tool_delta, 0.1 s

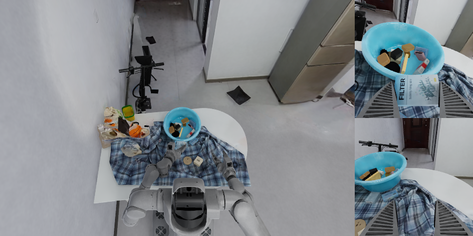R 294 1268 544, -16 44 88, 98 0 17, 77. L 11 1286 623, 31 58 75, 95 -21 -23, 88. Camera 1444, 0 83 56, 100 0 0

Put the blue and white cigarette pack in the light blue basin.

R500500500500500500501 L545496533501505506497
